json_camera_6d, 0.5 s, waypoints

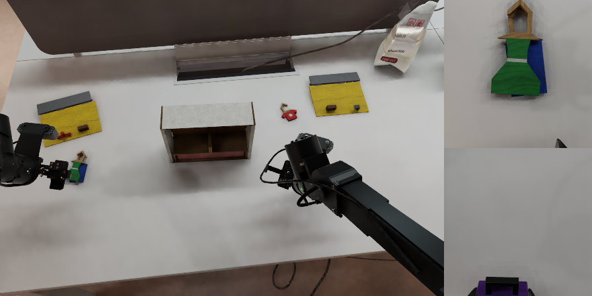R 179 74 767, 4 3 100, 94 34 -5, 27. L -397 61 737, 2 17 99, 99 12 -4, 67. Camera 756, 0 -50 -87
{"right": {"position": [0.179, 0.074, 0.767], "rotation": [0.343, -0.939, 0.018, 0.939, 0.341, -0.048], "gripper": 0.027}, "left": {"position": [-0.397, 0.061, 0.737], "rotation": [0.130, -0.978, 0.161, 0.991, 0.124, -0.045], "gripper": 0.067}}

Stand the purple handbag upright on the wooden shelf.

{"right": {"position": [0.132, 0.058, 0.762], "rotation": [0.154, -0.941, -0.301, 0.988, 0.154, 0.022], "gripper": 0.000}, "left": {"position": [-0.388, 0.064, 0.740], "rotation": [0.143, -0.974, 0.174, 0.988, 0.131, -0.078], "gripper": 0.066}}
